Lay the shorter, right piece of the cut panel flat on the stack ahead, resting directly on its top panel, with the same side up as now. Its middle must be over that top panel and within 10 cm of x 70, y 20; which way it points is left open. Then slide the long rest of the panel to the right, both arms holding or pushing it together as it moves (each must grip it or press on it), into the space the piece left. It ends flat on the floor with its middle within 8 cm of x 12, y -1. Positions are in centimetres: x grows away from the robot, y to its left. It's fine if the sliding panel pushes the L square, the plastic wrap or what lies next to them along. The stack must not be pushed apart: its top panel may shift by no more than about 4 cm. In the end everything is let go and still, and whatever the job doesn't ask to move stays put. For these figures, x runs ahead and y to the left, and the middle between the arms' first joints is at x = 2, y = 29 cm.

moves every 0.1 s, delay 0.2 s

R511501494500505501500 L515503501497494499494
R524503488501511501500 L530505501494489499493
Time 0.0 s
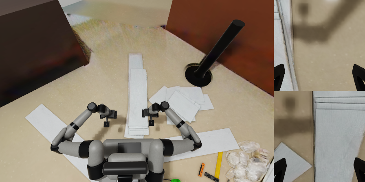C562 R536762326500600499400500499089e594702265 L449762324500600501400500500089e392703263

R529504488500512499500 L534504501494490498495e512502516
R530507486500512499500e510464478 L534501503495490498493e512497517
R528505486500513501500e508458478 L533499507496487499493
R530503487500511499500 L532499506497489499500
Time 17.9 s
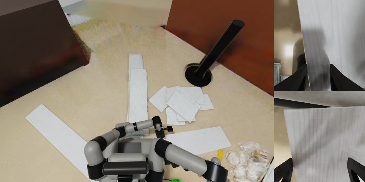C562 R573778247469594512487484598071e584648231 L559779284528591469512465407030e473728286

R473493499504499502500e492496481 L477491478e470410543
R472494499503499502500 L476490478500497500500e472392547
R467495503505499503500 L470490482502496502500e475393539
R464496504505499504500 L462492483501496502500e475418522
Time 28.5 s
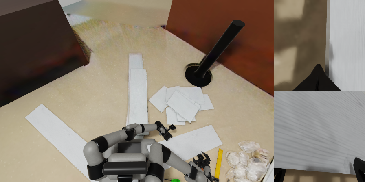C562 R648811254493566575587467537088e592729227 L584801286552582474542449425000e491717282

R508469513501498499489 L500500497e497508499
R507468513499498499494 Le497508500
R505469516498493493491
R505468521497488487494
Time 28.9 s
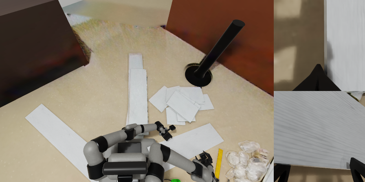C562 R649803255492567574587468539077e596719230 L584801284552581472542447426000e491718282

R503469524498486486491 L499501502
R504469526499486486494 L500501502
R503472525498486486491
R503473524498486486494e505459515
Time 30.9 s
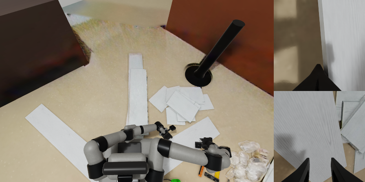C562 R643773278490590542499458591026e596670243 L584800284552581472542447426000e489722282

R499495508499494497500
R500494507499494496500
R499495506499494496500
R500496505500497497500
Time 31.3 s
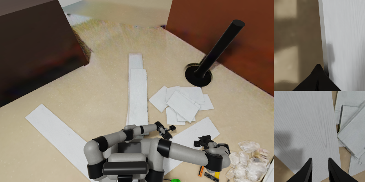C562 R641773281490591539490460591021e596668242 L584801284552581472542447426000e489722282

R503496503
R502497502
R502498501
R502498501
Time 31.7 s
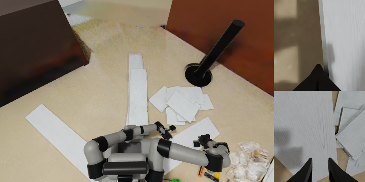C562 R640772282490592538486461591021e596667242 L584801284552581472542447426000e489722281

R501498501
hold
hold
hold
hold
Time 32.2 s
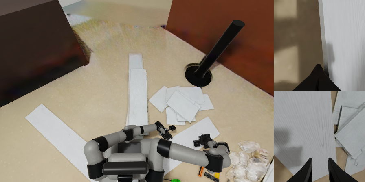C562 R641772283491592539486460591021e596667242 L584801284552581472542447426000e489722282

R491503489499504502514 L497496503
R481507479498508503514 L494493505
R475509471498510504509 L492491508
R485504483499506503500 L493495507
R487503484499507502514 L494494507501499501514
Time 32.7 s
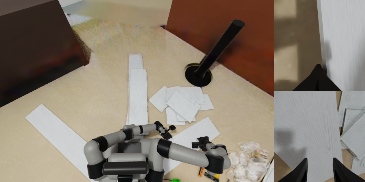C562 R635774277491592537493462592033e595664240 L583799284552580471541447426000e487723282

R483504480499509503514 L495492506500499500507
R474509470498510505509 L495489507501499500506
R485505482499507502500e496495488 L496493506
R486504484499507502515e496496487 L501495502502498501514
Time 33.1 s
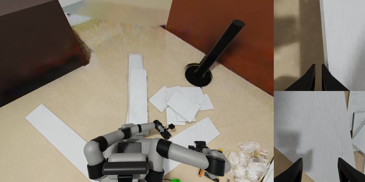C562 R628776268491593536504464593046e593661238 L581796286552580472542447426007e484723284

R483505484500509502515 L507495499502497500515
R476509479500510504509 L512492495502497499509
R481507483499507504500 L511494495501498499500
R487504481499507502515 L513492494502498498516
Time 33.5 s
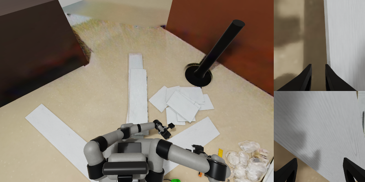C562 R621779260492593535516466593060e591659234 L581795288552582476546450426018e484724284

R483506478499509502515 L514493494503497499516
R475509471498510504509e497499490 L513494493503496499510e513472504
R484506480498507503500e498500489 L510492502504498500500
R489504491500505502515 L509491504504498500517
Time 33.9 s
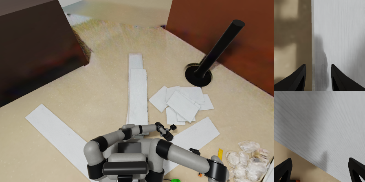C562 R613781250492594534528469591074e590658233 L585793284554582479548450428033e486722283

R491505496501505501515 L506496499502498500516
R488506488499505502509 L506496502503498499510
R487505489499504503500 L507496502503499499500
R491504492500504502500e499502493 L505497500
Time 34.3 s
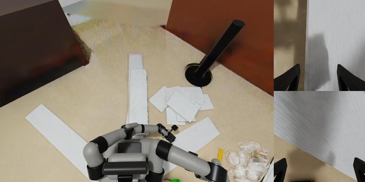C562 R609783244492594533535471589088e590658230 L588791284555582483550452428049e489715284

R492504493500503502500e499502491 L505496501502499500500
R496503497500502501500 L504497501
R500502503 L504497503
R496503497499502501500 L503498502
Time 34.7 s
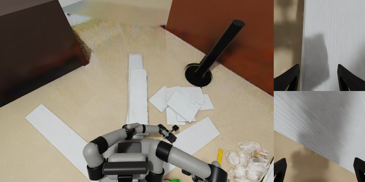C562 R605784240491594532541474588088e589658228 L590790283555582485551453428050e491713283

R495503495 L503498500501499500500
R494503495499502501500 L503498499
R496502496e499501493 L503497502
R498502498e499501494 L502498503
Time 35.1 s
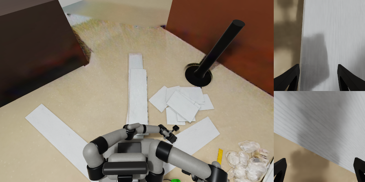C562 R604785239492594533542474587088e589658227 L590790283555582486552454428050e492711283

R502501503 L501499503
R503501504 L501499503
R501501502
hold
